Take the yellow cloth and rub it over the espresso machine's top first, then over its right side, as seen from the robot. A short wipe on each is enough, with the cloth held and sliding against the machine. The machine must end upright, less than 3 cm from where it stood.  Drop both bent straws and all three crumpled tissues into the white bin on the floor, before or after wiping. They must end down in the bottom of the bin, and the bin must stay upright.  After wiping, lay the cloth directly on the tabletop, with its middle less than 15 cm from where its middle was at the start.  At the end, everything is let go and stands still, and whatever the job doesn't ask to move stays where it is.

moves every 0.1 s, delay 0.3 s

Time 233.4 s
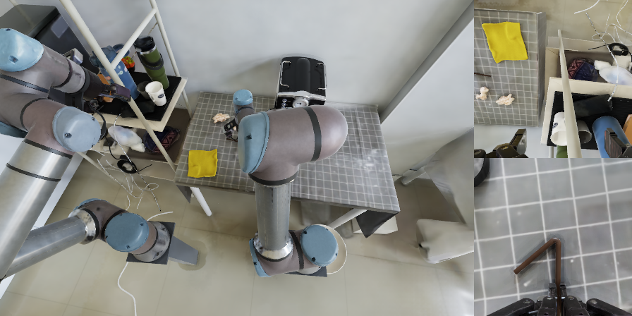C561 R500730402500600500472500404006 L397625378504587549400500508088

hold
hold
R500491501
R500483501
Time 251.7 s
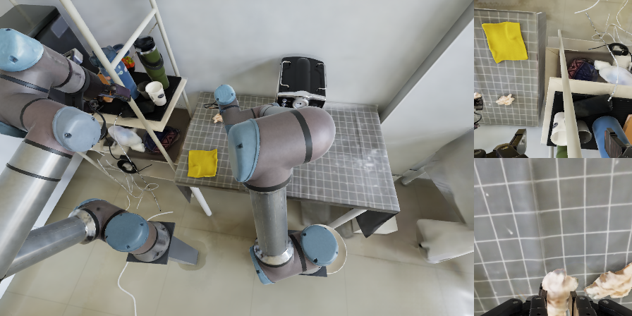C561 R491712426510591539403500525025 L397625378504587549400500508088

R500502500
R500502500
R500502500
R500502500
R500502500
hold
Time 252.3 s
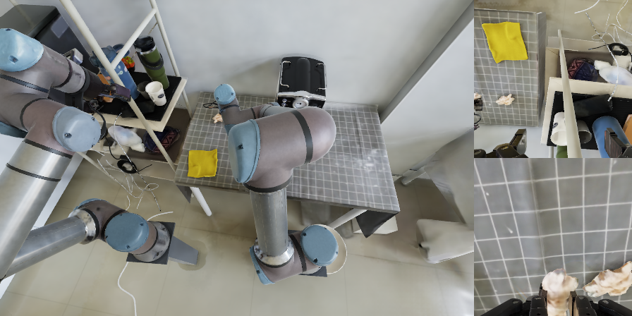C561 R490711426510591540403500525025 L397625378504587549400500508088

hold
hold
hold
hold
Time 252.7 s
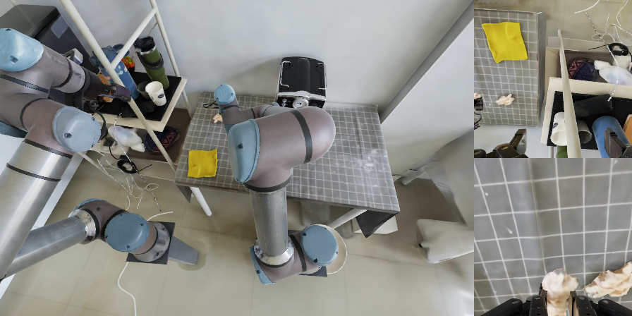C561 R490712426510591539403500525025 L397625378504587549400500508088

R499498492
R498497484499502501490
R500492462498505502490
R502487442496508503490
R517484424494511504490
R531483412493514505490
R554484412492516505490
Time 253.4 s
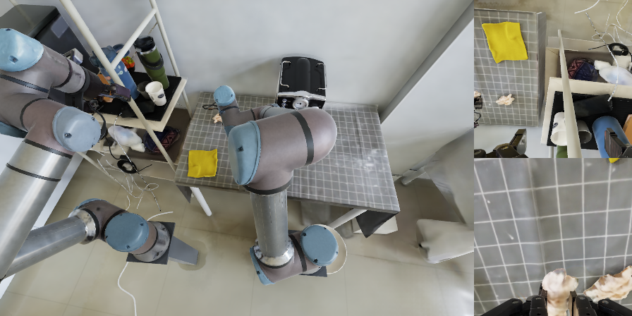C561 R490711422510592538403500526025 L397625378504587549400500508088

R573485415492517506490
R589488424492518506490
R599490431492517506490
R605492437492517506490
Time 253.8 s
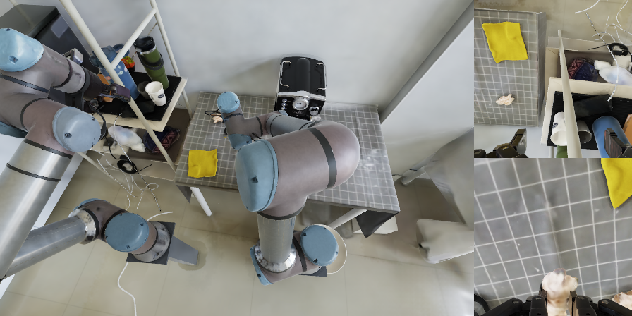C561 R499707401511594531408498538025 L397625378504587549400500508088

R608492440492516506490
R609493442493516506490
R610493443493516506490
R610493443493516506490
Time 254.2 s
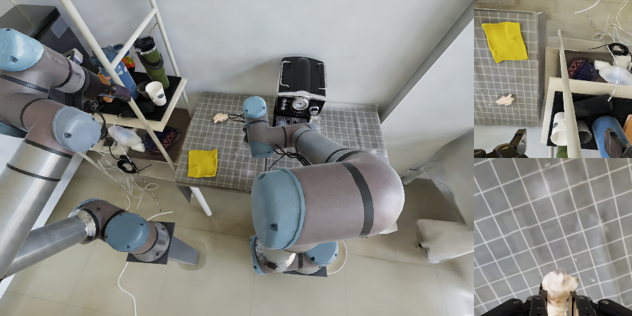C561 R520704386510596524413497550025 L397625378504587549400500508088

R610493444493516505490
R610493443493516505490
R610493443492516506490
R608493440492516506490
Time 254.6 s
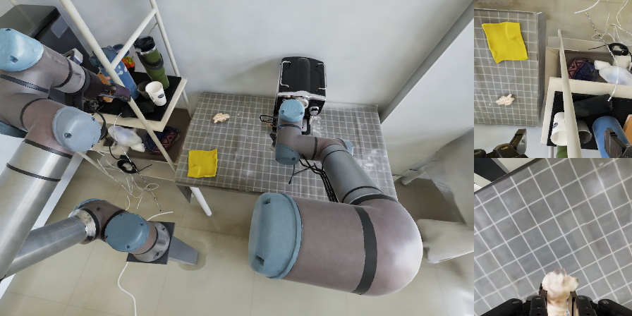C561 R551702372508598516422496562025 L397625378504587549400500508088

R607493437492517506490
R603493432492518507490
R601493428492519507490
R595493422492523509490
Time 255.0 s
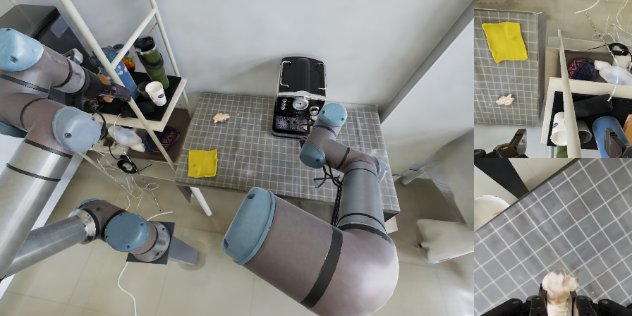C561 R574701360506599509430498571025 L397625378504587549400500508088

R591494416493527512490
R582495407493532514490
R574496401494536516490
R561499394494539518490
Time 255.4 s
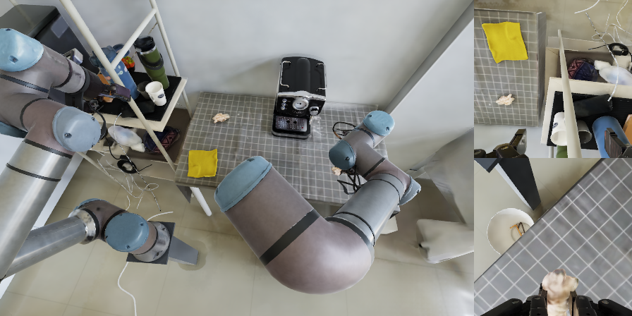C561 R599699343501600502443499582025 L397625378504587549400500508088

R551502389494542519490
R539513393494544520490
R530523399494545521490
R521543413496537517490
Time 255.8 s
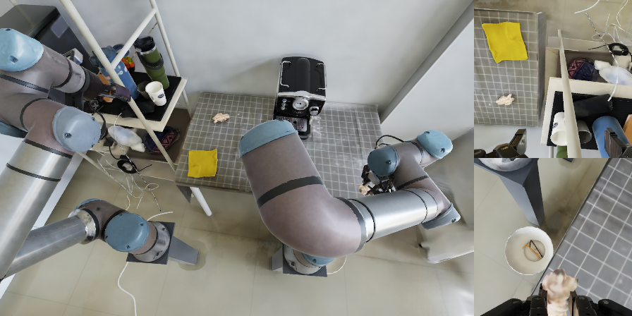C561 R620698317486599497473499596025 L397625378504587549400500508088

R514559425497528513490
R506581443498517508490
R499598458499510505490
R492610474499505502490
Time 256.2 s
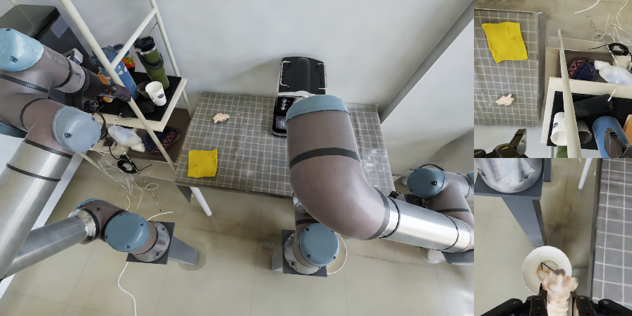C561 R627704296471596500503501600025 L397625378504587549400500508088

R488617485
R484620493
R482622498
R481622500
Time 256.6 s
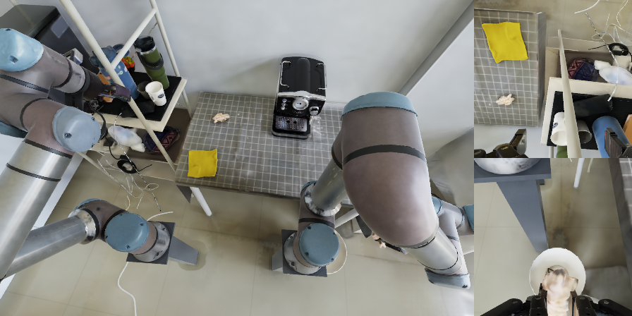C561 R627729284466594502515503599025 L397625378504587549400500508088

R481623501
R480623501
R480623502
R480622502
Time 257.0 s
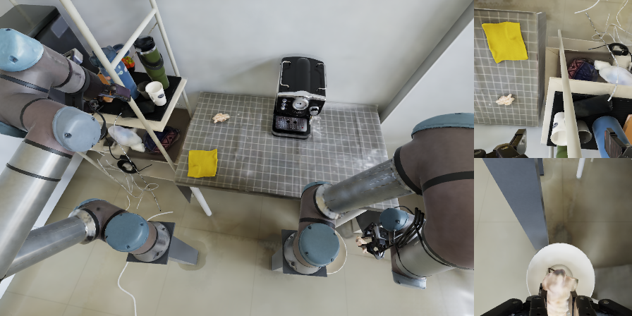C561 R624759283466594502515503599025 L397625378504587549400500508088

R481620502
R483609502
R484598501
R487576501500500500535
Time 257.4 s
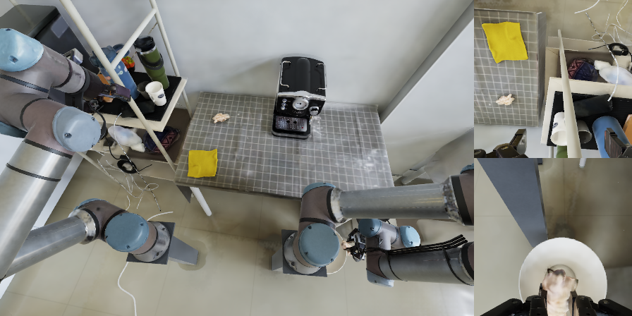C561 R620788284466594502515503599025 L397625378504587549400500508088

R490558501500500500535
R493537500500500500535
R496522500500500500535
R498511500500500500534
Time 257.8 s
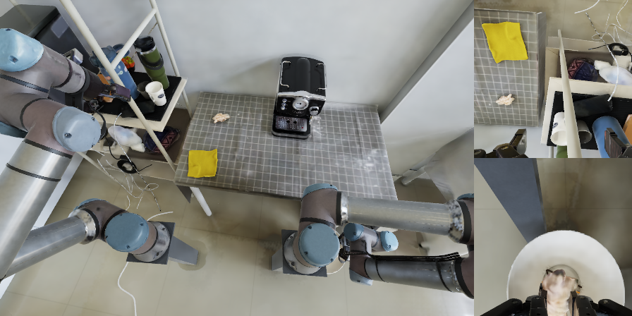C561 R617809284466594502515503599025 L397625378504587549400500508088

R499505500500500500520
R500502500500500500506
hold
hold
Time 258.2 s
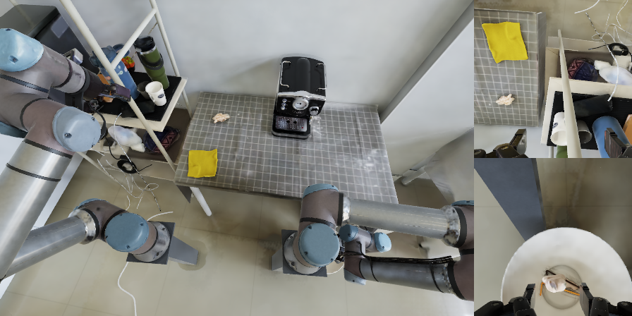C561 R616816284466594502515503599060 L397625378504587549400500508088

hold
hold
hold
hold
